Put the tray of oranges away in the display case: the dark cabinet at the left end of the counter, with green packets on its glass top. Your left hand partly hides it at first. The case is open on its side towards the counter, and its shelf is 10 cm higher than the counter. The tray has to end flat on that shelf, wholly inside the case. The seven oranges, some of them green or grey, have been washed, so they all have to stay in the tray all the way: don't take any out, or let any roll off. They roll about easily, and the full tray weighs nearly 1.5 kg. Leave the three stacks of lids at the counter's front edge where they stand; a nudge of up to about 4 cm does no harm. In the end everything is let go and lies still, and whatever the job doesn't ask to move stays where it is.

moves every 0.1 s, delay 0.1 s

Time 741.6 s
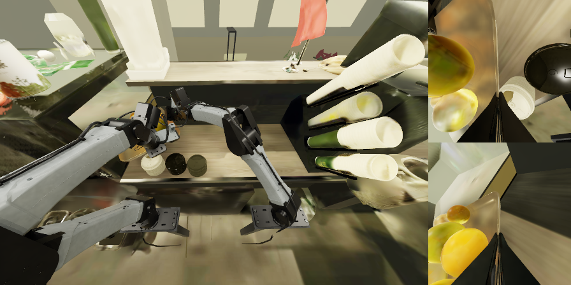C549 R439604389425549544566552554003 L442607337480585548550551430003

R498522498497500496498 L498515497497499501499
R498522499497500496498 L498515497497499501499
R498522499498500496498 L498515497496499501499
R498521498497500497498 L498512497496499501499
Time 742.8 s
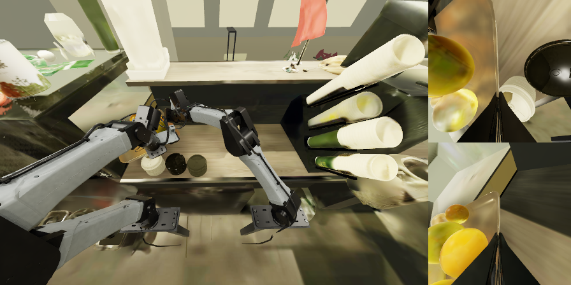C549 R437607389425550543566551555003 L441609336479586547550551430003

R503508499 L501504498
R503507499 L501504498
R502507499 L501503498
R502505499 L501502498
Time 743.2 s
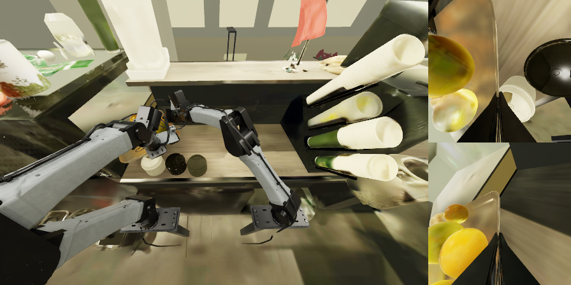C549 R437608389426551543567551554003 L441610336478586547550551430003

R502504500 L501502499
R502503500
R502503500
R502502500
R502502500
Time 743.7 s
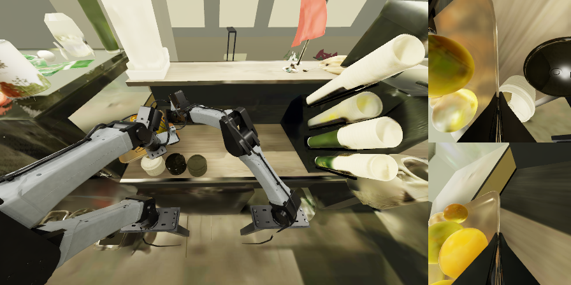C549 R437609388426551543567551554003 L441610336478586546549551429003

R502502500
hold
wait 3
R502499499500500499520
R503498498500500499520
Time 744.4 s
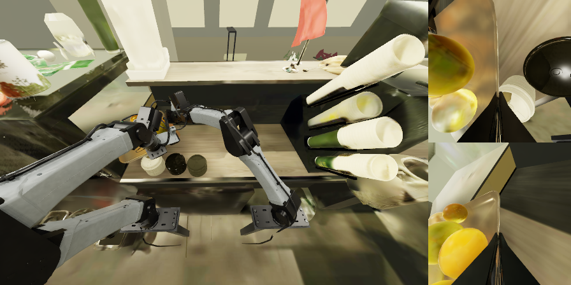C549 R438609388426552543567551555006 L441611336478586546549551429002

R509490494499501501513 L501498501
R514479491497503503500 L502498502
R520465488497504505500 L502498502501499497499
R522457487498504507500 L502497502502498497499
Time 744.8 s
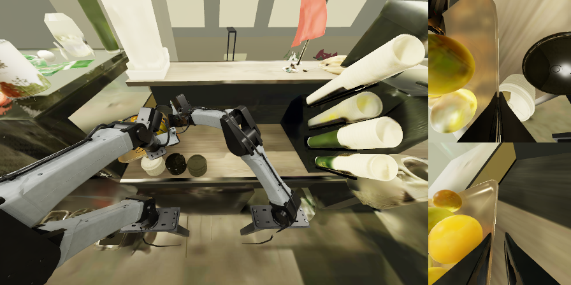C549 R441613384428557540568546558022 L440611335477586545548550428002

R526457490499505508500 L500497506502497497499
R531462494498506508500 L499497509502495497499
R538472498497506506500 L496496515502492497499
R542479500497506506500 L492495521502489497499
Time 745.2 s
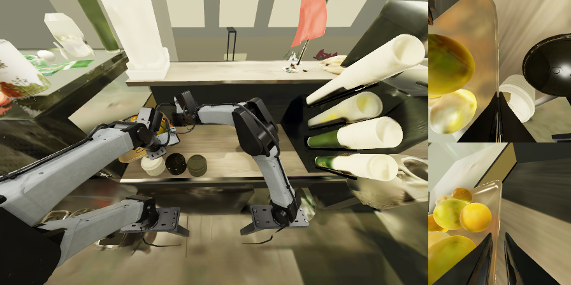C549 R450606378427555540567546559022 L441611336478586545548550428002

R535481501497506506500 L490494521502488497499
R534482500497505506505 L485494523502485497499
R536481498498504507505 L481494526502482496499
R538481498498504507500 L478495528502480497499
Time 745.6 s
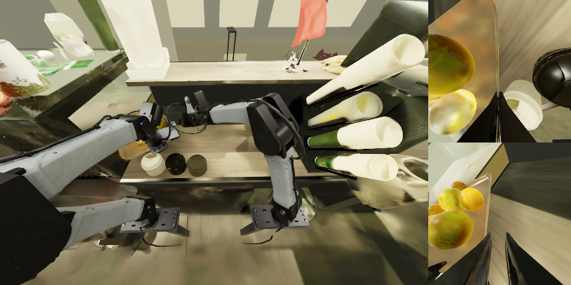C549 R463606377427556540567546558026 L440610343477587544554549432002

R540481499497505506515 L473496529502478497499
R539481498497505506515 L468496530502477498499
R537483497498504506507 L465497529501477499498
R538483498498504506515 L461496529502475500498
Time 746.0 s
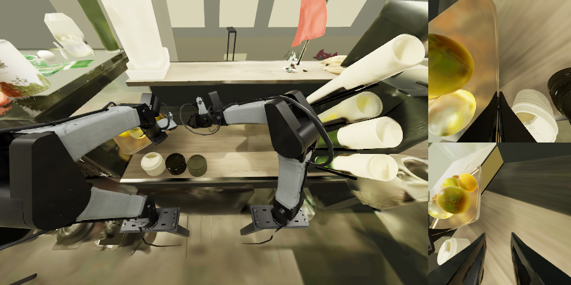C549 R477605374428556541568546558041 L435609353475588541565547440003

R539484497498504506515 L458495529502473501498
R533484499498504506507 L461496523502474501498
R526484500498504506505 L457496520503473502498
R520486500498503506505 L453496519503471503498
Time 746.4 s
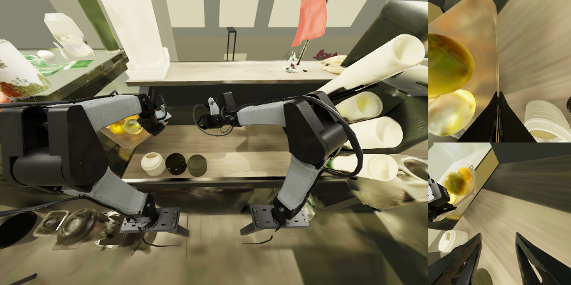C549 R489604372428555541568546558057 L428609363469587538575547452003

R515487501497503506500 L456497515502473503498
R509487502497504506500 L451497513502472505498
R504487503497504506500 L447496510502470506499
R503487503497505505500 L451496507502473506499
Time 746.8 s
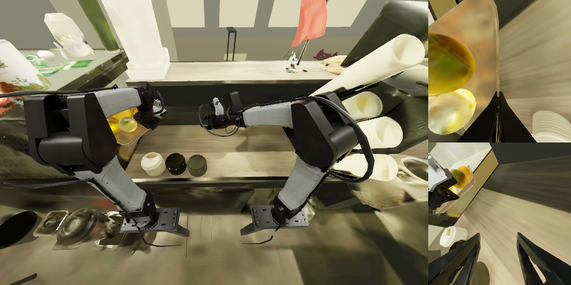C549 R494604371427555540567546559060 L419608371463587533581547466003

R502487505497505505500 L446496505502472508499
R502487506497506505500 L442494503502472509499
R502488506497506505500 L447494502503475508499
R502487506497506505500 L443492500503476510499
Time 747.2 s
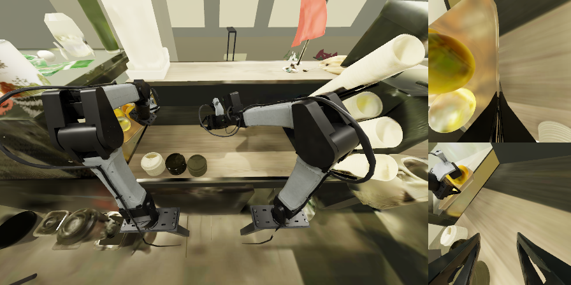C549 R494604371426555540566546559060 L409609376456586526584549479002

R502489505496506505500 L442489498503477510499
R501491505496505505500 L448488498503480510499
R500493504497504504500 L450487496502483511499
R499495504498502502500 L453485494502485512499
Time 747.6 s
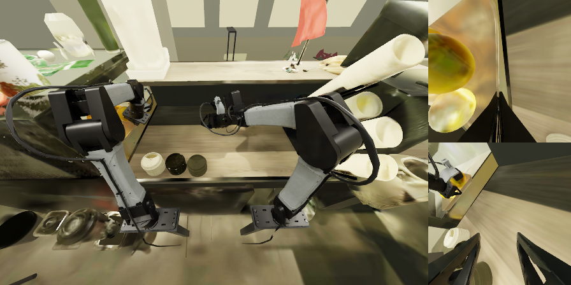C549 R495602372426553541567549556060 L398610378451585520585551490002

R499495503 L455485495502487512499
R499495503 L460485493501488512499
R499497502 L461485493501489512499
L461484493501490513499
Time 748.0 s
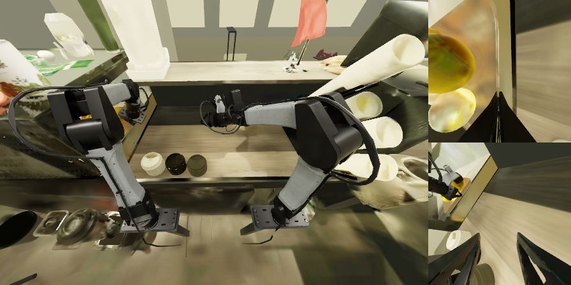C549 R494601372426552542567551554060 L393610378450585519585552494002

L461484493500491513499
L461484493500491513499
L462486493500491513499
L463488493499492513499
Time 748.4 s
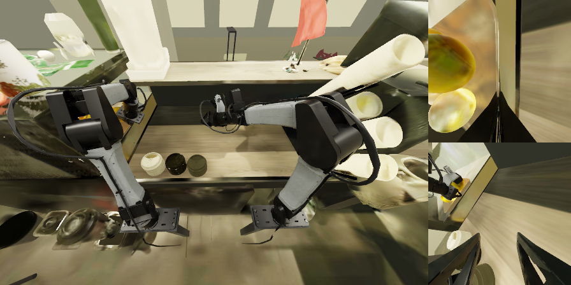C549 R494601373426553542567551554060 L390610378449584519585552496002

L466488492499492513499
L468491492499492512499
L470493492498492512499
L471493491498493512499
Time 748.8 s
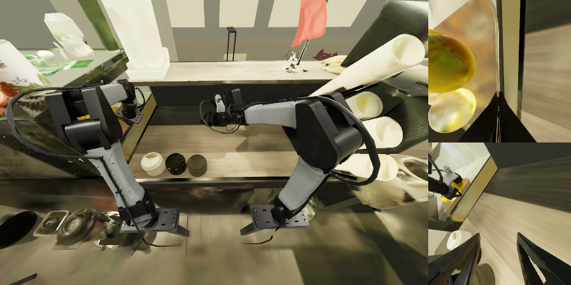C549 R494600373426553542567551554060 L389610378449584519585553497002

L472492491498493512499
L472493490497493512499
L473493490497493512499
L473493490497493512499
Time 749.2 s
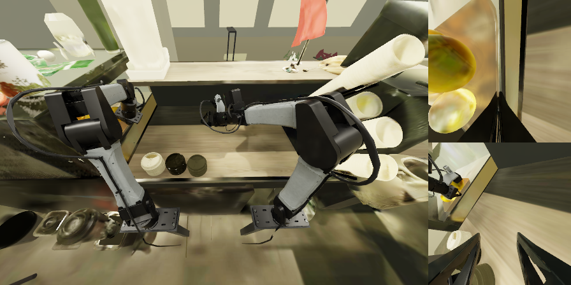C549 R494600373426553542567551554060 L388610379449583520585553498002

L475493489497493512499
L478493489496493511499
L482493489495494511499
L484493489495495510499
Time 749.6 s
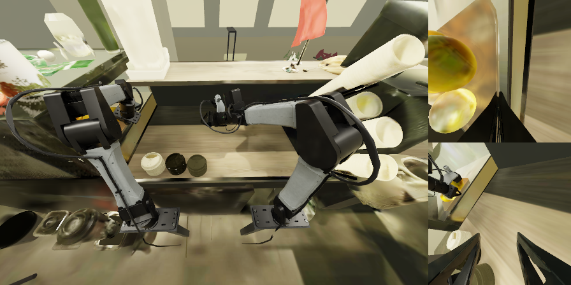C549 R494600372426553542567550555060 L386610379447582521584554500002

L485493490496495510499
L486493490496495510499
L487493490496495509499
L488493491496496508498
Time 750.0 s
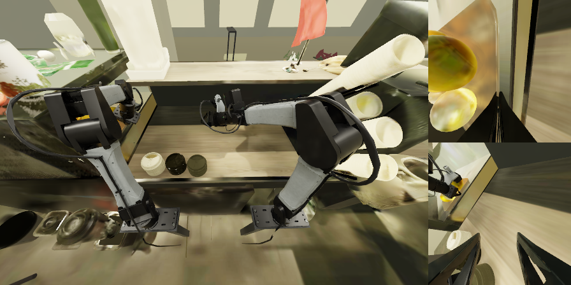C549 R494600372426553542567550555060 L384610378445581519583556501003

L491493492497497507498
L493493494497498506498
L495494495498499504498
L497493497499500503498
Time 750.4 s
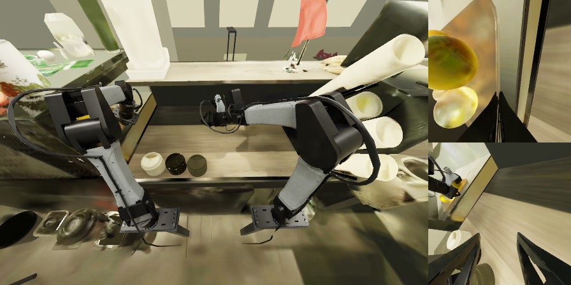C549 R494600372426553542567550555060 L382610377442580516581559502003

L498494498499500503498
L499494498
L499494498
L499494498
L499494499
L499494499
L499494499
L499494499
L499494499
L499494499
L500498499
L502502499
L503502499500500503514
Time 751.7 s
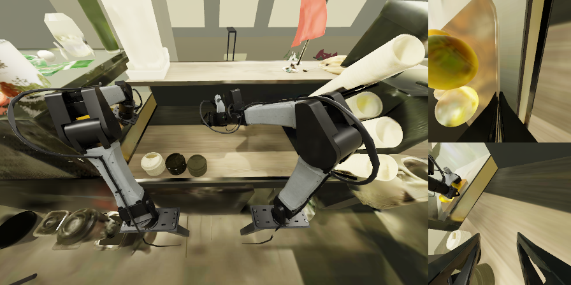C549 R494601372426553542567550555060 L382610376441579515580559502003

L504501499500500504507
L507497501502500502507
L513497503504500498500
L517492505506501497500
